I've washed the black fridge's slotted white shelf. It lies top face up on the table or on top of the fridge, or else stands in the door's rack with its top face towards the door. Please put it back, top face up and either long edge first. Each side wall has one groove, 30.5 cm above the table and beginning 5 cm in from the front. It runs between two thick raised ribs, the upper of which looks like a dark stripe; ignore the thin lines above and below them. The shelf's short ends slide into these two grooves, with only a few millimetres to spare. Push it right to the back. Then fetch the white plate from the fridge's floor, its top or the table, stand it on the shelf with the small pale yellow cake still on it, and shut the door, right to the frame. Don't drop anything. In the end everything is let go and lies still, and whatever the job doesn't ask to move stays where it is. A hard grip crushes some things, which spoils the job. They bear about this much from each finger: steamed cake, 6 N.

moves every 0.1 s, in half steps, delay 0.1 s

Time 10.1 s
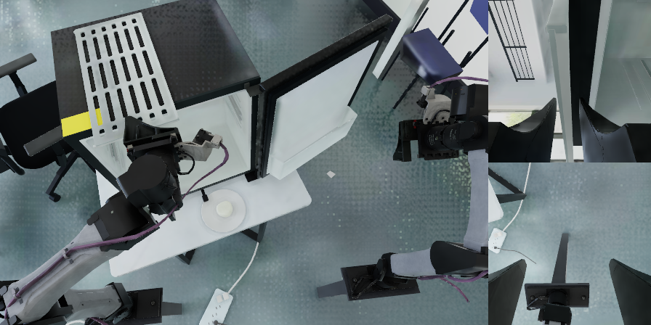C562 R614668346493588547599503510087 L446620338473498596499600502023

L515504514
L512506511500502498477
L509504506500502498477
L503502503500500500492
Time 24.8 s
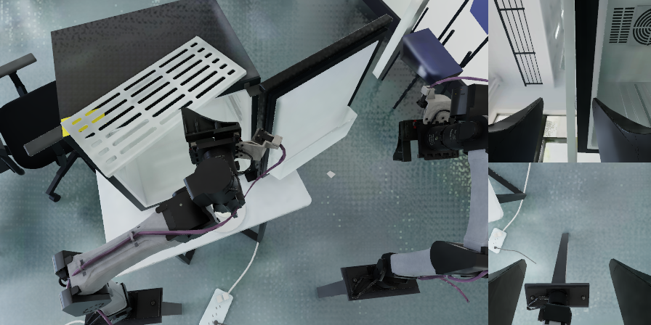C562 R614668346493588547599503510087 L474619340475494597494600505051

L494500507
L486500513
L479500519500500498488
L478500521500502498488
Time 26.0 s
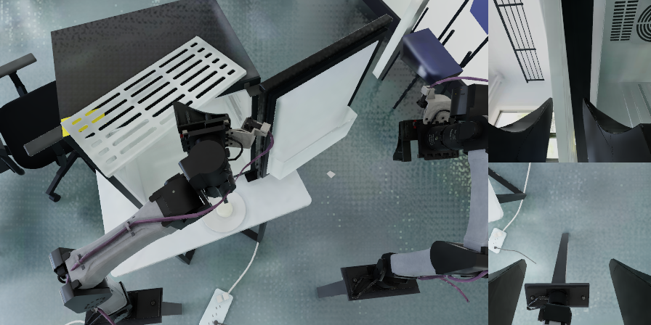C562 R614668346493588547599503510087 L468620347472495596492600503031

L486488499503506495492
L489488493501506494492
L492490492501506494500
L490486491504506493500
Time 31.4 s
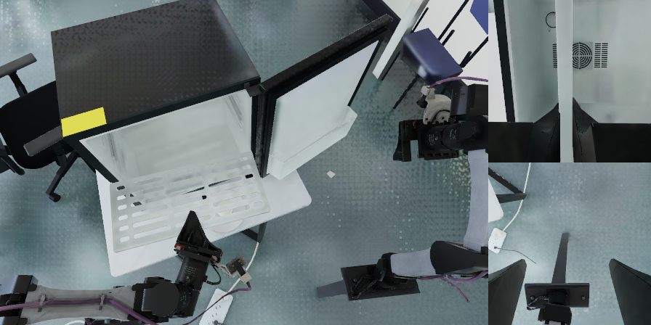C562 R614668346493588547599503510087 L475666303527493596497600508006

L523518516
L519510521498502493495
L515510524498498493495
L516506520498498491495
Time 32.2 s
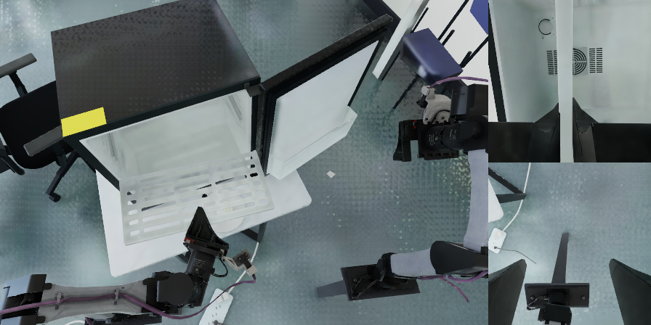C562 R614668346493588547599503510087 L477670309526495596493599507006

L514490510499500487495
L513486505499500487495
L511486505499500487495
L509484504499500487495
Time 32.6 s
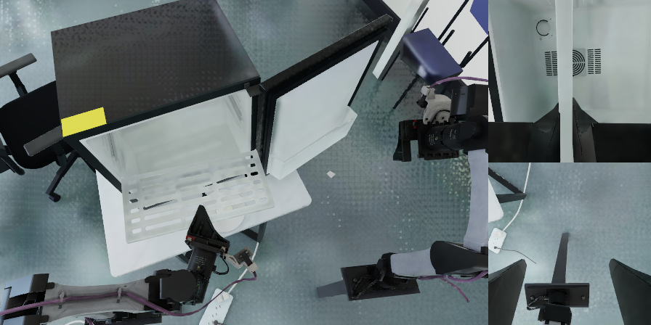C562 R614668346493588547599503510087 L477671309526495596493599507006

L509484504499500487495
L510486502499500487495
L506492501498500491495
L502496500
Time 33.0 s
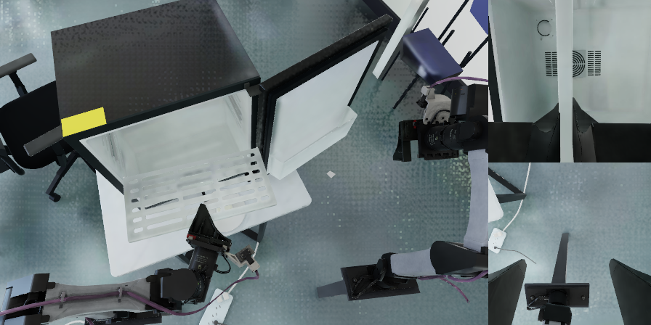C562 R614668346493588547599503510087 L479669310526494596497600507006

hold
hold
hold
hold
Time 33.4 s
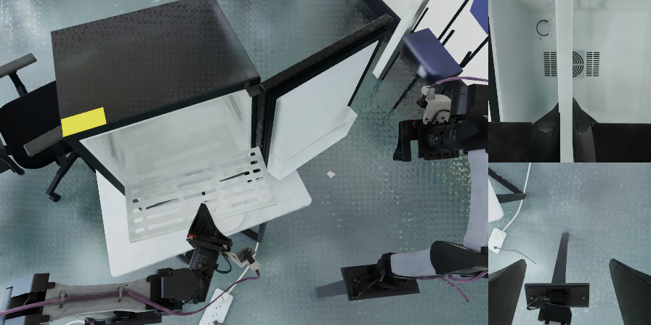C562 R614668346493588547599503510087 L479669310526494596499600506006

L496498507
L492498515
L487496528500498498495
L484494533
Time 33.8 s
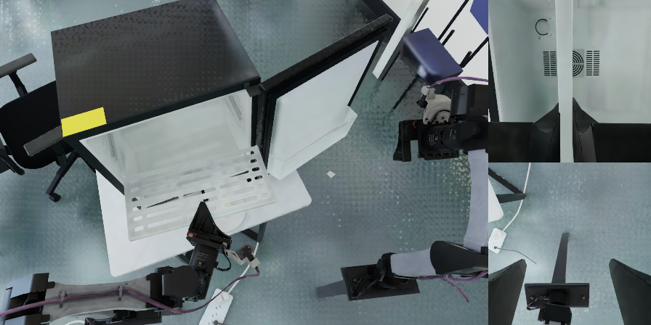C562 R614668346493588547599503510087 L478669312525495597497600506006

L478494532
L477494525
L474492520501504494495
L474498520501502496495
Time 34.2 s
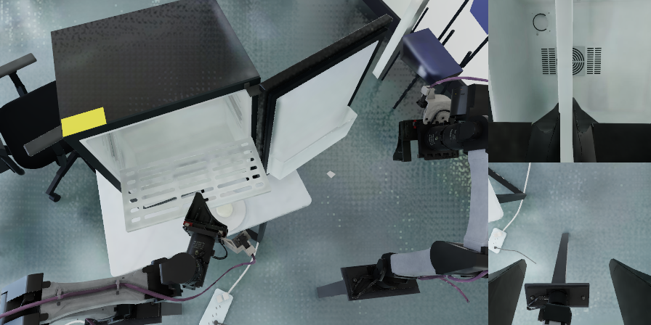C562 R614668346493588547599503510087 L475668318523495597498600506006

L485506525500496500495
L495512528500490502495
L501512519499492504495
L504506517500490502495
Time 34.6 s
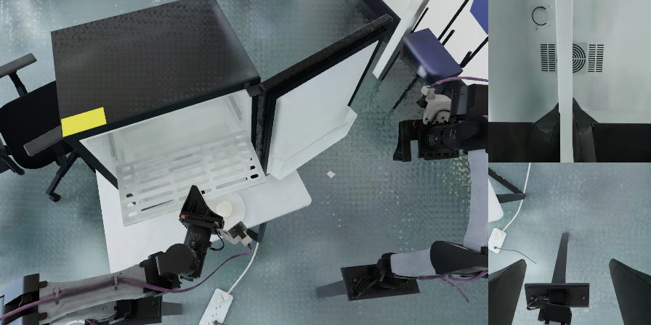C562 R614668346493588547599503510087 L473668322520494598499600506006

L500498516500490498495
L497496520500490498495
L495500513500492500495
L493498513500494498495
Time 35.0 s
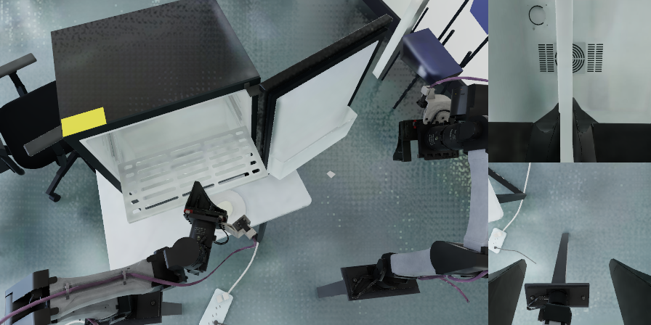C562 R614668346493588547599503510087 L474669326517495598498600506006

L493500513
L492500517
L497500514
L500498508
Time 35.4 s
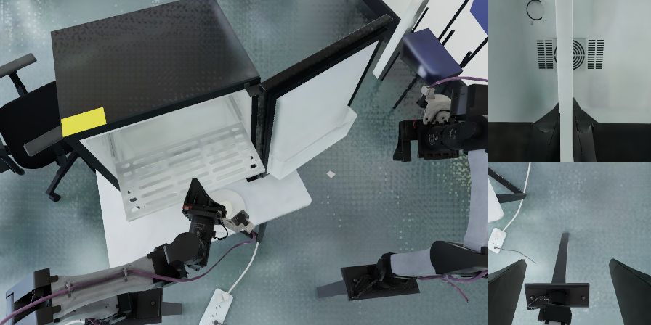C562 R614668346493588547599503510087 L472669328514495599498600506006

L503498503
L504500501
hold
hold
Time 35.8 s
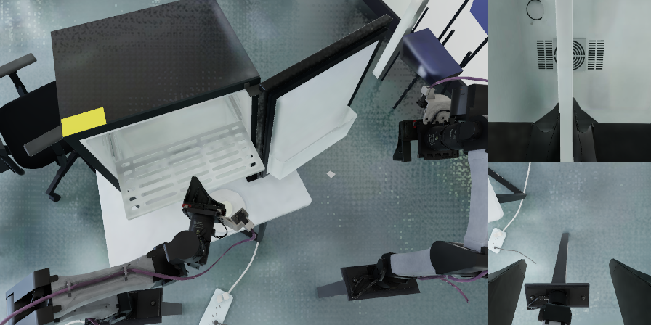C562 R614668346493588547599503510087 L472669328514495599498600506006

hold
hold
hold
hold
L501500502
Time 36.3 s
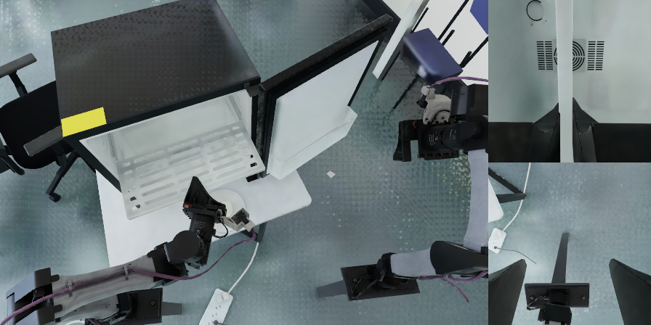C562 R614668346493588547599503510087 L472669328515495599499600506006

hold
L500500510
L496500516
L495500519
L495500519
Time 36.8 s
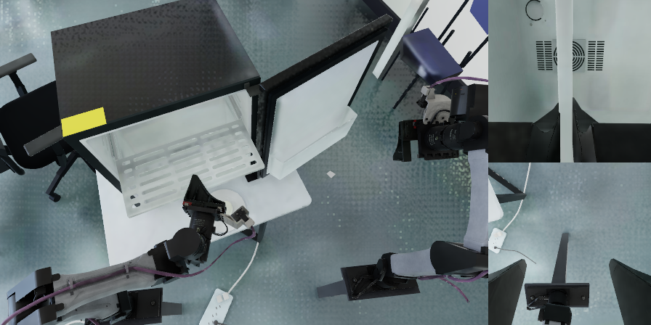C562 R614668346493588547599503510087 L472669330514495599499600506006

L489498534
L482498547500500502495
L476498564
L472502571500498502495
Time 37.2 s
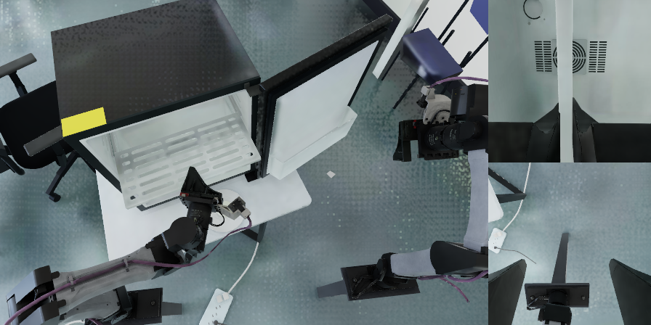C562 R614668346493588547599503510087 L469668338513494599499600506006

L481502551
L481502551
L477498560
L479498552
